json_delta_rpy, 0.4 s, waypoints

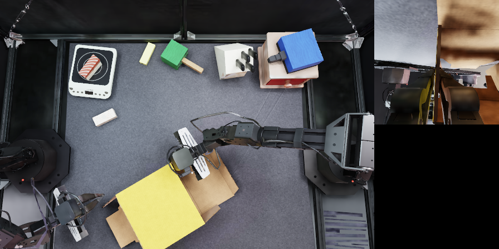R -13 52 68, -36 73 -59, -88 -47 -5, 3. L -106 254 69, 37 -67 -65, 86 51 -4, 0. Camera -3 -1 857, 14 0 -99, 0 -100 0

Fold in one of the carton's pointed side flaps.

{"right": {"position": {"x": 2.2, "y": -0.1, "z": -4.1}, "rotation": {"roll": -0.6, "pitch": 0.1, "yaw": -0.2}, "grip": 0.00}, "left": {"position": {"x": -32.7, "y": -23.8, "z": -21.6}, "rotation": {"roll": 0.3, "pitch": -1.4, "yaw": 0.2}}}
